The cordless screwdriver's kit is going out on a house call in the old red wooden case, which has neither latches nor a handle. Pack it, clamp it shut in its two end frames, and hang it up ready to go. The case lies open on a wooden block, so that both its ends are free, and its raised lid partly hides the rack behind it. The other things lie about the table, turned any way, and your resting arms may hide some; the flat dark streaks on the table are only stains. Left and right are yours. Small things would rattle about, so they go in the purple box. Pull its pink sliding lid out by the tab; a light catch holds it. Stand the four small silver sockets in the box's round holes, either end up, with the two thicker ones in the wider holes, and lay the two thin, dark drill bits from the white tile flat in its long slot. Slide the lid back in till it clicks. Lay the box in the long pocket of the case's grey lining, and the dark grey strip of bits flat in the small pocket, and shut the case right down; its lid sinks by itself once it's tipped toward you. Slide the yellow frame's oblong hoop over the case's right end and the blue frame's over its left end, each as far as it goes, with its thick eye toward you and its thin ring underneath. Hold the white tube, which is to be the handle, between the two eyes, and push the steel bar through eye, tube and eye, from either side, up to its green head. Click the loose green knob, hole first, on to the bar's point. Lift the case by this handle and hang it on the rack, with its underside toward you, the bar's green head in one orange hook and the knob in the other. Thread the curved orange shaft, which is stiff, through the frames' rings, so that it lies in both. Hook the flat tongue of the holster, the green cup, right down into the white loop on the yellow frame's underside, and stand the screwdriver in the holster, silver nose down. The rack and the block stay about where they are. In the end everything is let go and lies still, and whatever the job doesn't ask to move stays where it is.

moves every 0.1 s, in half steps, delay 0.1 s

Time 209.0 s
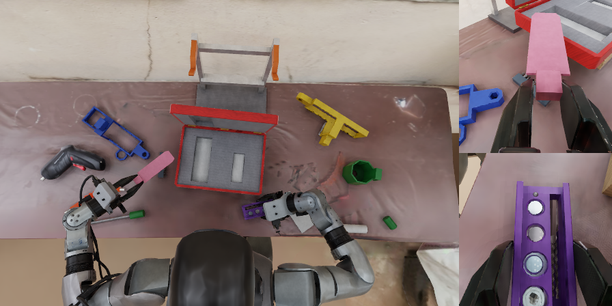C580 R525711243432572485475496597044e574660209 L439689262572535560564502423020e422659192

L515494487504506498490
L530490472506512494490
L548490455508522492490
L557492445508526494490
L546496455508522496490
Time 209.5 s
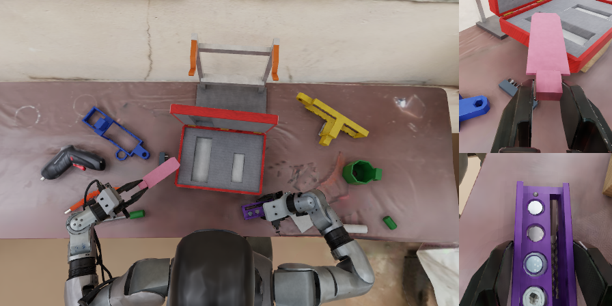C580 R525711243432572485475496597044e574660208 L444688257577530556558502419020e423659190

L547508453504520496490
L551518451502520494490
L557524445502522492490
L561528444500522494490
L563532444498520498490
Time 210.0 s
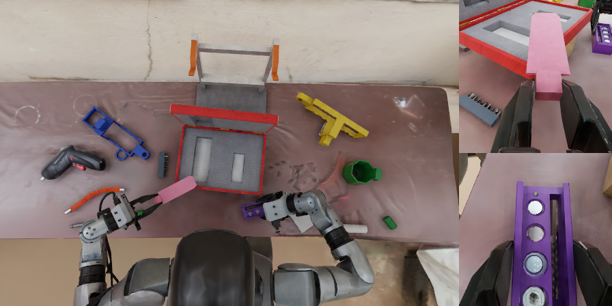C580 R525711242432572485475496597044e574660208 L455690247586525545546503411020e427661185

L563532446496518500490
L563538448496518502490
L563544450496518506490
L561546450496518506490
L558550455496518508490
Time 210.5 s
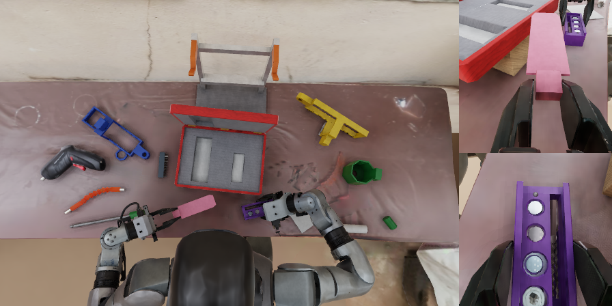C580 R525711242432572485475496597044e574660208 L467698237590527534535502406020e431664182

L554550459496516508490
L544546465497512510490e528520490
L543536474496510506490e526518493
L539526484498508504490
L537522488496506502490
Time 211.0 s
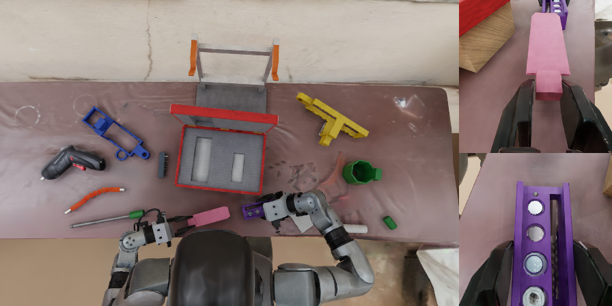C580 R525711242432572485475496597044e574660208 L476707232591533526527504404020e436668180

L531516488
L528510492
L526506495
L526506497
L524504495
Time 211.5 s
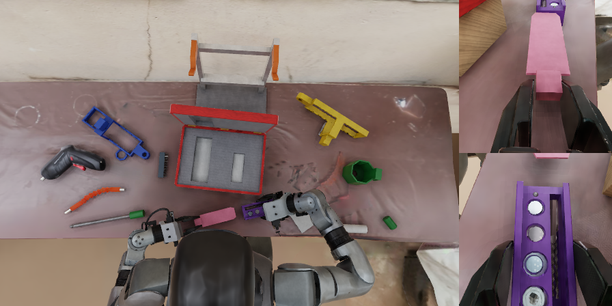C580 R525711242432572485475496597044e574660208 L480710231590535525526503403020e438670181

L524504495
L524504495
L520502495
L516500493
L512498493
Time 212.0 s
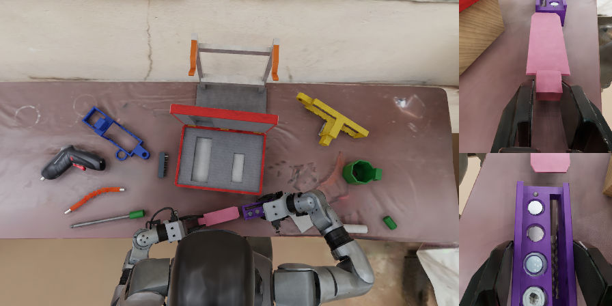C580 R525711242432572485475496597044e574660208 L483711232590535525526503403020e439671181

L512498493
L512496493
L512496493
L512496493
L510498493
L510498493
L508500494
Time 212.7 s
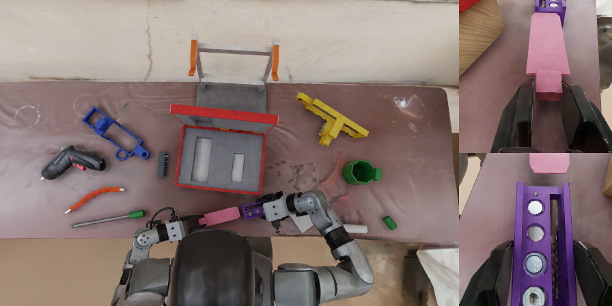C580 R525711242432572485475496597044e574660208 L483711232590535525525503403020e439671181

L508500494
L508500496
L508500496
L506498496
L506498496
L506498496
L506498496
L506500496
L506500496
L506500496
L506500496
L504500496
L504500496
L504500496
L504500496
L504500496
L504500498
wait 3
L506500498500502500490
L510502497
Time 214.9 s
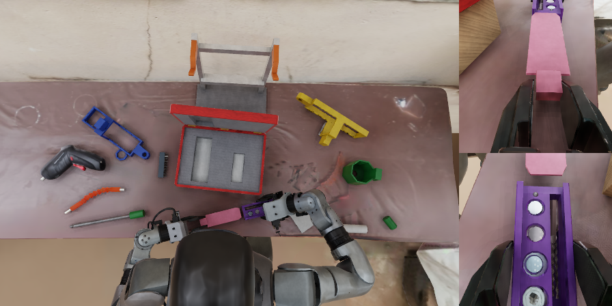C580 R525711242432572485475496597044e574660208 L484711231591534524525502403020e439672181

L514502499498502502490
L516500503
L512498503
L512498503
L512498505
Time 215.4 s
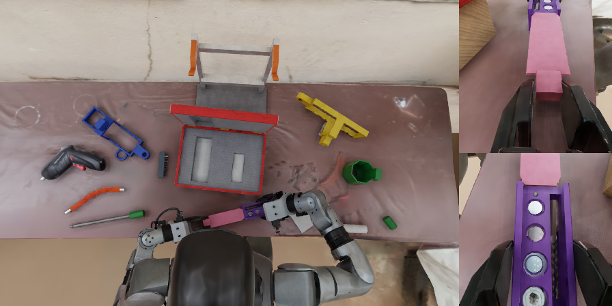C580 R525711242432572485475496597044e574660208 L487711231591535523524501403020e440672181

L512498505
L512498505
L514500505
L514498505
L514500505
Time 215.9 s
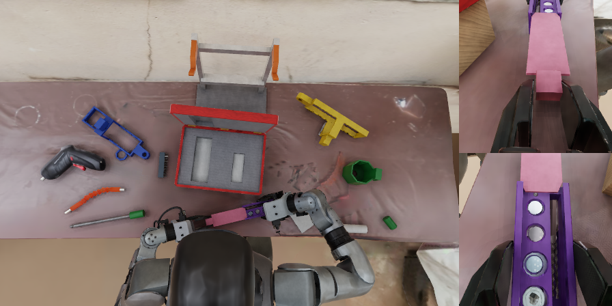C580 R525711243432572486475496597044e574660208 L489710232591535523524501403020e441673181

L514500503
L512500503
L508500502
hold
hold
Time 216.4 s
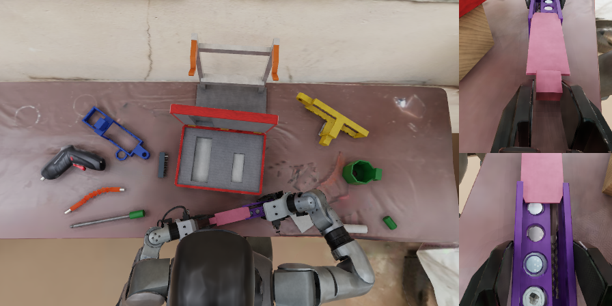C580 R525711243432572486475496597044e574660208 L491710232591535523524502403020e442673181

hold
hold
hold
hold
L516500505
L531500508
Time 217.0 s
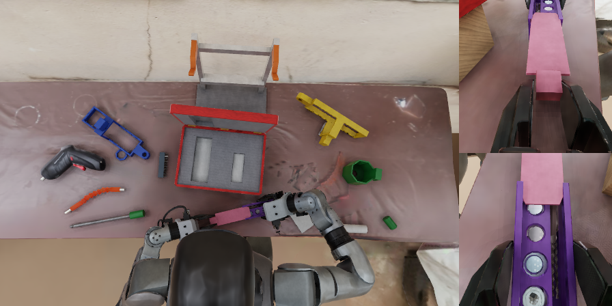C580 R525711243432572486475496597044e574660208 L492710233591535523524502403020e442674181

L543500510
L544500508
L544500508
L544500508
L546500507
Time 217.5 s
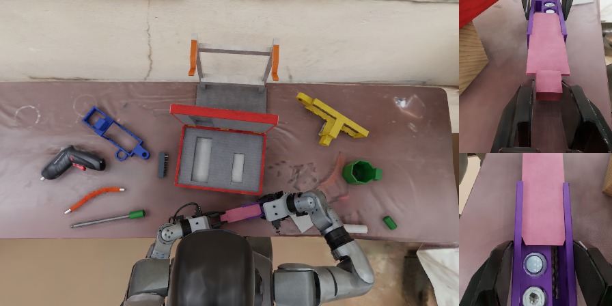C580 R525711243432572486475496597044e574660208 L500710235591535523524502403020e446677183

L544500508
L530500504
L526500503
L524500503
L522500503
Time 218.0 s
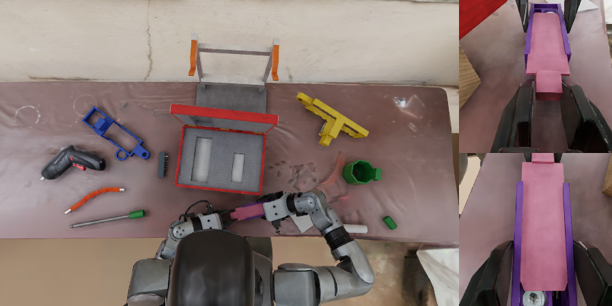C580 R525711243432572486475496597044e574660208 L508710236591535523524502403020e450680184

L520500501
L518500501
L516500501
L516502499
L516502499
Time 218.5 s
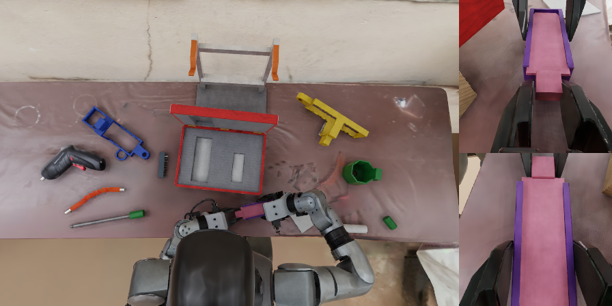C580 R525711243432572486475496597044e574660208 L511710237591536523524502403020e452681185

L516502499
L512500499
L512500499
L510502497
L510500497
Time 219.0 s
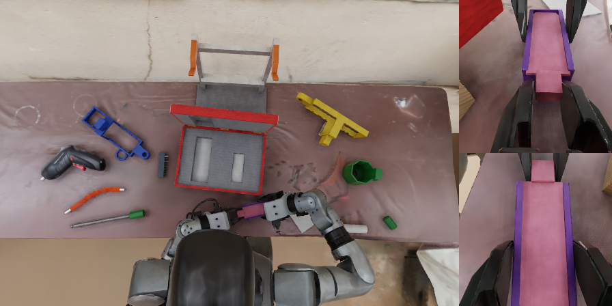C580 R526711243432572486475496597044e574660208 L512710238590536523524502403020e453681186

L508500498
L508500498
L508500498
L508500498
L508500498500502498514
L508500498498502498507
L508500498500502498505
L508496500
L506494498
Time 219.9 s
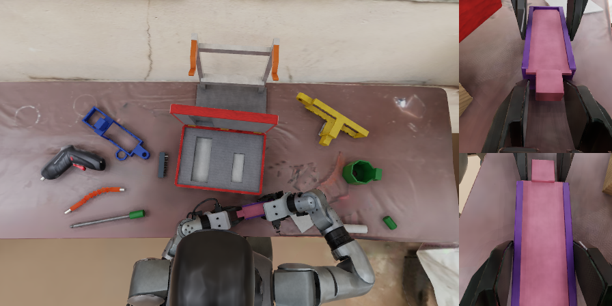C580 R525711243432572486475496597044e574660208 L512711238590537523524502403027e453681186

L506494500
L506492498502502498515
L504492498502502498515
L504492498502500498525
L504492498500500496518
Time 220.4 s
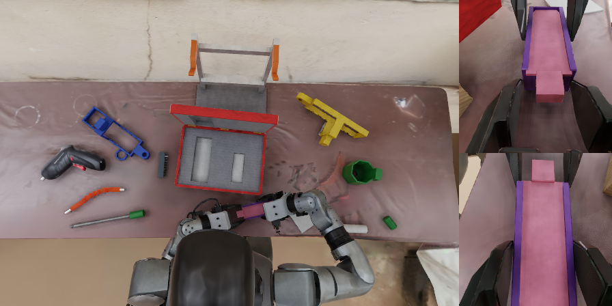C580 R525711242432572485475496597044e574660208 L513711238590537523524502403044e453681186

L504494498500502496510
L504494500
L504494500
L504494498
L504494498
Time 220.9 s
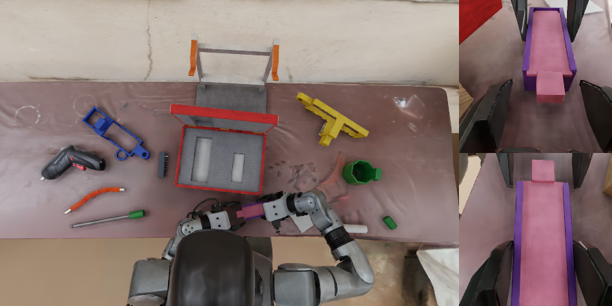C580 R525711242432572485475496597044e574660208 L512711238590537523524502403057e453681186

L504494498500500498511
L504494498500500498511
L504494500500500498506
L506494498
L506494498
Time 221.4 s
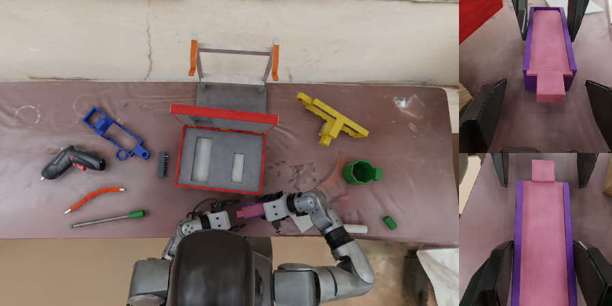C580 R525711242432572485475496597044e574660208 L512711238590537523524501403067e453681186

L506494498
R494486492 L498486494502506498500
R487474485 L491478488502508500500
R479462483 L485470487502510500500
R473458491504504502490 L483470487500510500500
R464468494504506502490 L483468489500510500500
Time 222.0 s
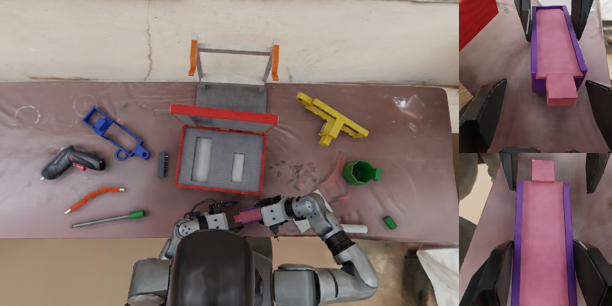C580 R523708239432572484475498597044e575658207 L511708236590538519520503402067e451680185

R459478492502510500490 L483470487500510500500
R470486498504508500490 L489478491500506498500
R474494493502506498490 L492480492500506498500
R476496497502506498490 L492482492500506498500
R472496496 L492482492500506500500
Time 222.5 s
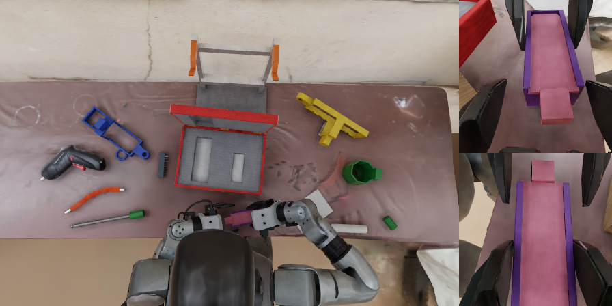C580 R516705237431572488480497598044e575658206 L507704234591540514514503401067e449679185

R480498499502504500490 L496484494
R484498499 L498490496
R488498499 L500494496
R486496497504502500490 L502494496
R486496499 L502494496
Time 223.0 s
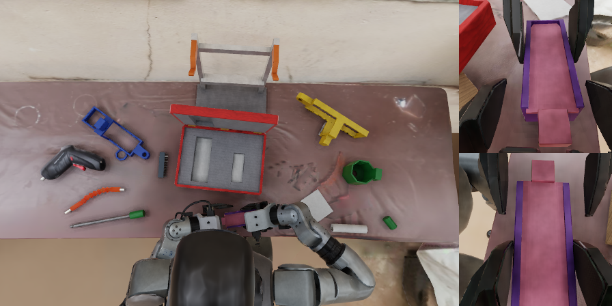C580 R511704236431571490483498599044e574660206 L506703234590541513513503401067e447679185

R484496499504502500490 L502494496
R486498499502502498490 L502496498
R492498500 L502494498
L504494498
L504494498
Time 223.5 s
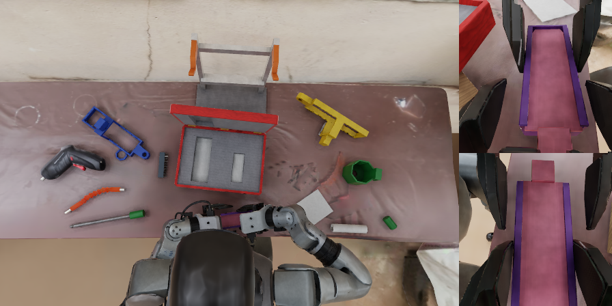C580 R509704235431572491485498599044e573662206 L506703234590541513513503401067e447679185

R498498502 L504494498
R498498502 L502494498
L502494498
R500498504 L502496498
R500496504 L502496498
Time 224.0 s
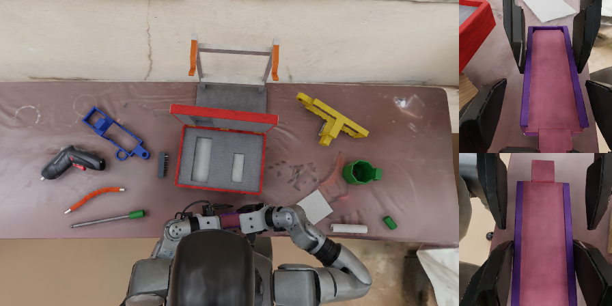C580 R509704235431572491485497599044e573662206 L506703234590541513513503401067e447679185

L502496498
L502496498
L502496498
L502496498
L502496498
L502496498
L502496498
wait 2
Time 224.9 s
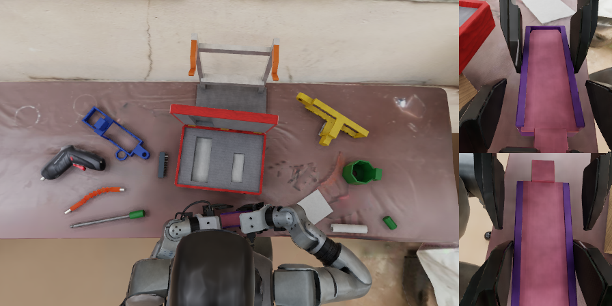C580 R509704236431572492485497599044e573662207 L506702233591540513513503401067e447679185

hold
hold
hold
L500500500500500500460
L500500500500500500460
L500500500500500500460
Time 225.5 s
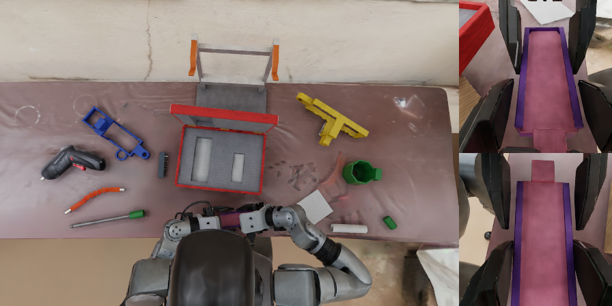C580 R509704236431572492485497599044e573662207 L506702233591540513512503401049e447679185

L500500500500502500460
L500500500500502500460
L500500500500502500460
L502500498
L502500498
L500502498
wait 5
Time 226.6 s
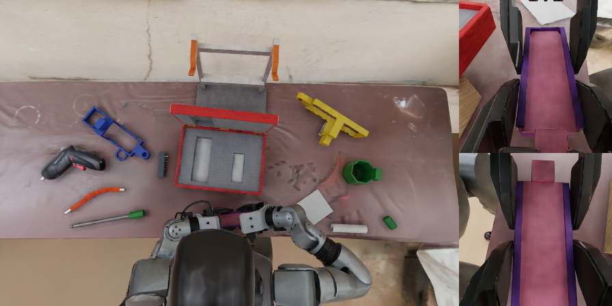C580 R509704236431572492485496599044e573662207 L506702234591539513512503401044e447679185

hold
R500502500500500500523
R500502500500500500523
R500502500500500500519
L502496508
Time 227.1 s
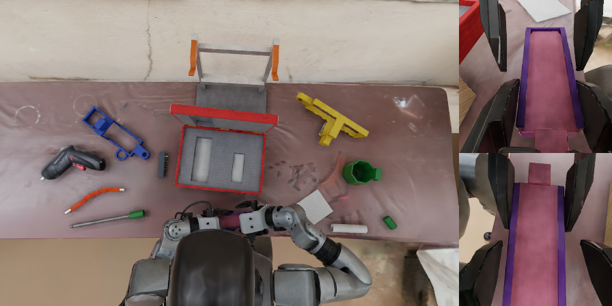C580 R508703236431572492484496599064e573662207 L506703232591540510510502401044e447679185

L502496506
R502504498 L502496504
L502496504
L502494504
L502494504
R512484503498504498500 L480492509503498488490
R524464507 L461492514505498480490
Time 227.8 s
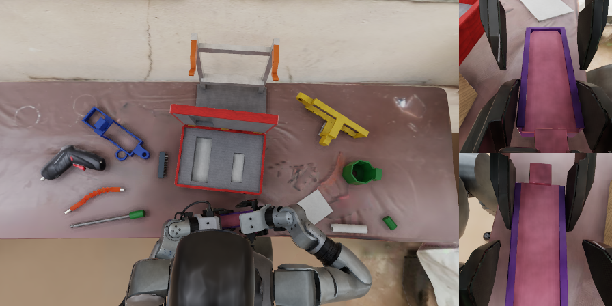C580 R509703236431572492484495599065e573661206 L505703233591540511511502401044e446679185

R533448514498506500500 L437484518504498468490
R533442518500506502500 L427476520502498460490
R523458517500506502500 L443478517502498468490
R530464528503512512500 L447468521500494468490
R542468542505520522500 L443458521498494466490
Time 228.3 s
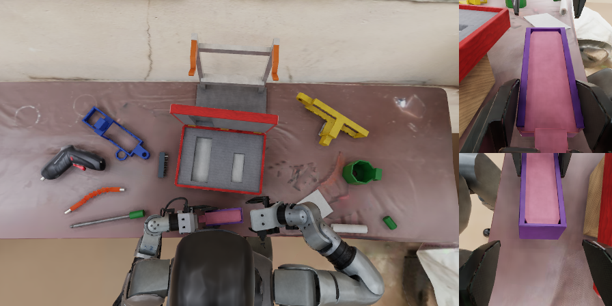C580 R515695239431572495489496599065e576655204 L494700235597520510510500401044e442677187

R542474540505518520500 L451464519498494470490
R543470548509518522500 L455452525494490472490
R545470550509520524500 L458440530490488472490e465480510
R543474544505520522500 L462442528489488475490e461478510
R541476546507520522500 L472436536487482477490
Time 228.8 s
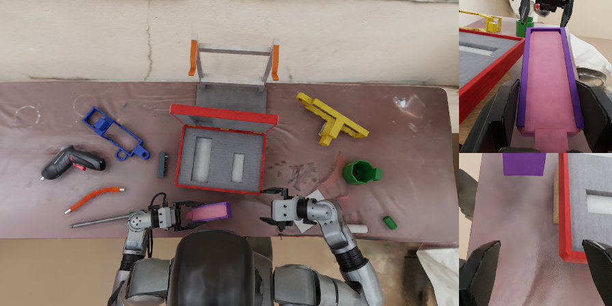C580 R524690247421561508504492600065e575655199 L484691239599501514514493401044e438676189

R541476550507520524500 L480430543485478477490
R537478548507520522500 L482434541485480483490
R537478556507522524484 L485438551483474489490
R538480566510524528484 L487440559480470493490
R531484554507520524490 L491452549486476495490
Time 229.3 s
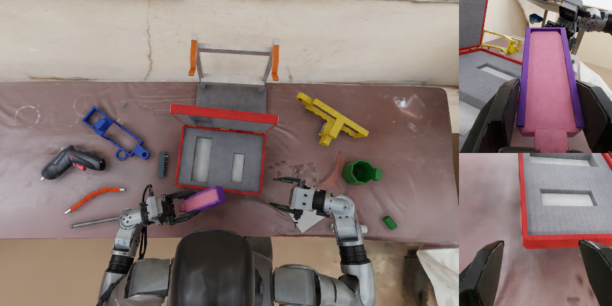C580 R532686257415547522519488597055e574659200 L481679247595492529527478406044e432672189

R529484556505516520481e500508530 L492464544488478497490
R526480563505516518483e500506540 L491472547488474501490
R528478575507518520490 L491472551488474503490
R528474575505520518482 L493478550490474505490
R528468573505518516483 L493486550490474507490
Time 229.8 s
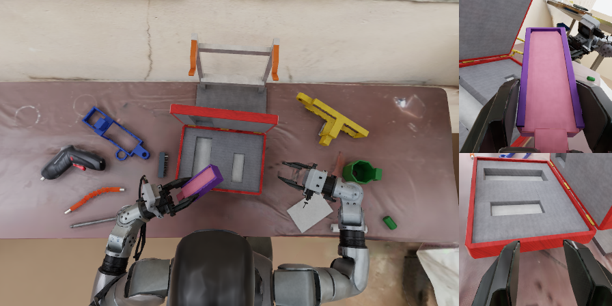C580 R537682272413533536533486593030e572663208 L480673257588496547543467416044e429670191

R528462573503518514490 L493490548490472509490
R522456571501522514482 L491496547491472511490
R516452571499526516483 L492500544491472513490
R510450568501528516494 L492504542493474512490
R502446568501530516500 L494508540493474514490
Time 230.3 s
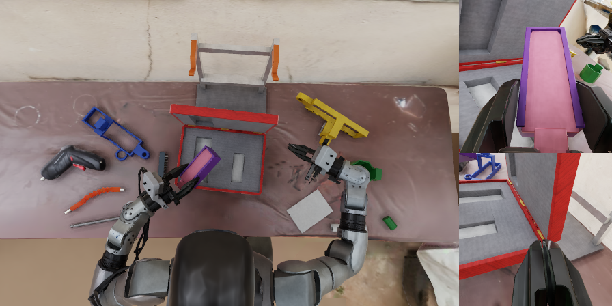C580 R541675287417525549548487587000e571663217 L479673267577507564561464430044e428671195

R492442567501532518500 L492514541493472516490
R489450551501526516500 L494510532495476514490
R481452549501526516500 L496514530495472516490
R479450549503528516500 L498516528495470518490
R480456537503522512500 L497510522499478516490
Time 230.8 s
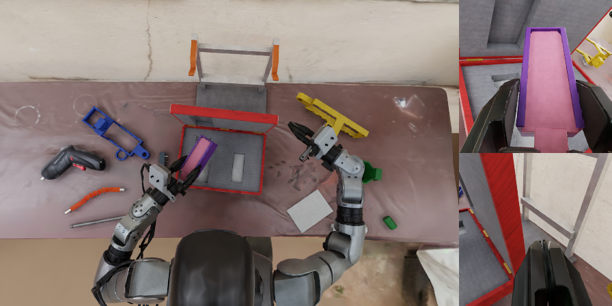C580 R539666300427517567567493574000e570663222 L479677274562520576577467446044e429674200

R484466529501518510500 L497514520499476520490
R483468527501516510500 L497518520499470524490
R487474519502510508500 L503520518500466528490
R494484508502504504500 L503522512500468530490
R498488504 L502512506501478522490
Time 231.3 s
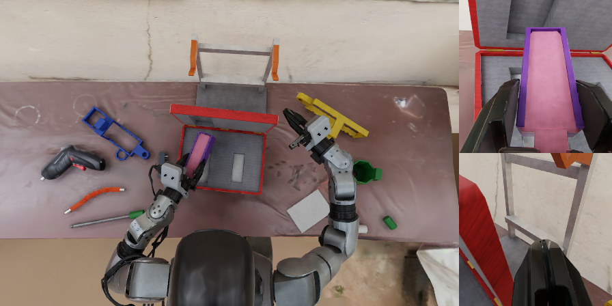C580 R535661306435513575576496565000e568664225 L480683278541532586591478465044e434678204

R498488504 L500508504501480522490
R498486502 L500506504503480520490e513510523
R500486502 L502504504505480520490e515510525
R500486502 L498504504503484516490
R500486502 L498500506505484512490
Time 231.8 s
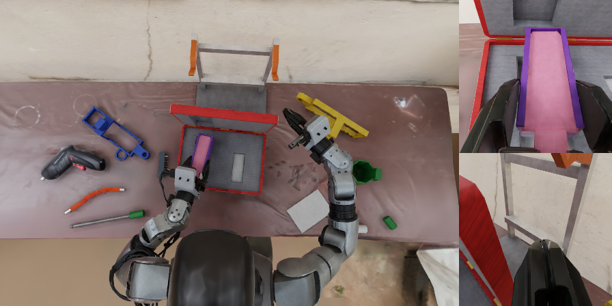C580 R535661306436513575576496565000e568664225 L482687277524538589597491478044e438682208

R500486502 L498502504503484516490
R500486502 L500504502503484518490
R500486502 L500502504505486516490
R500488502 L496500504505490512490
R502490502 L492494508504494506490
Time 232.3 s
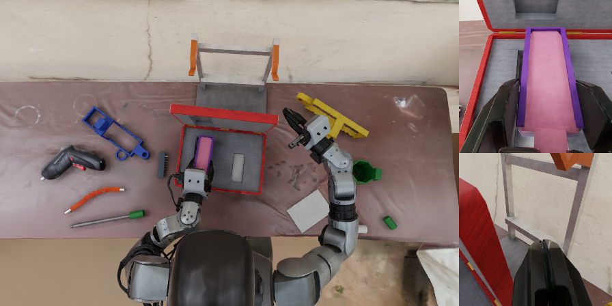C580 R535660306435512575575496566000e568664225 L483689276513541590599500486044e443684210

R502494502 L492490508506496502490
R502496502 L492490508506496502490
L492488508506496502490
L494490508
L494490508
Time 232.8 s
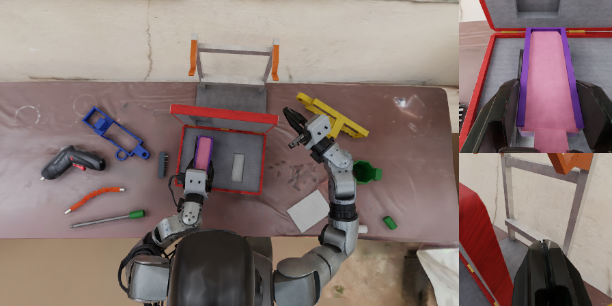C580 R535660306435512575576496565000e568664226 L483689276511540591599502487044e444685211

L494490508
L494490508
L494490508
L494490508
L494492508
L494494506
L496496502
L498498502
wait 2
L498502502
L496506502
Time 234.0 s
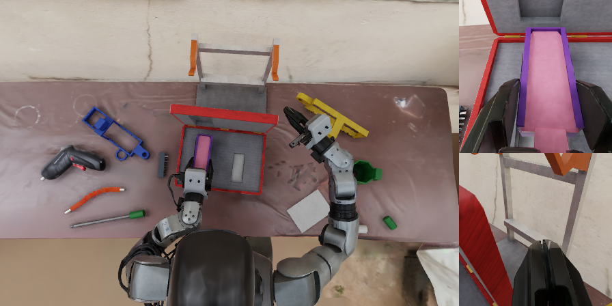C580 R535659306436512576576496565000e568663226 L482688277510539592599503488044e444685211

L494510502500496500490
L494512502
L496508502
L498504500
hold
